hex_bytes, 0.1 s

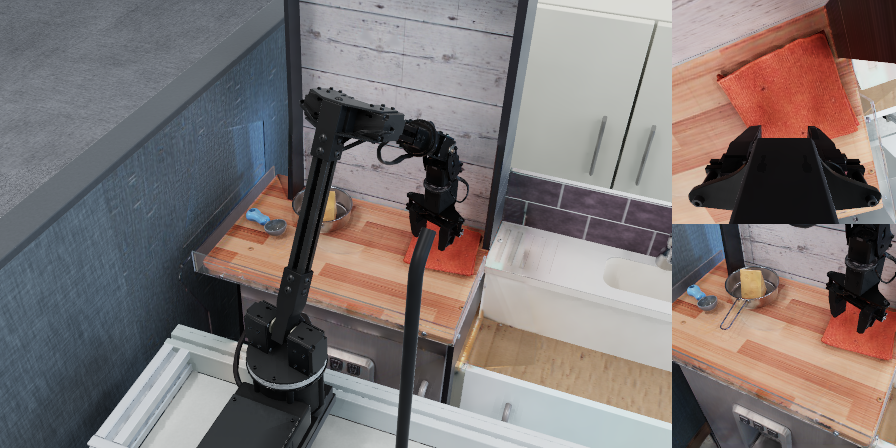R 142 724 886, 1 100 3, 73 1 -68, 40. Camera 767, 0 62 78, 100 1 0

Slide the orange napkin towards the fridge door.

80A7FA7EB800800800311
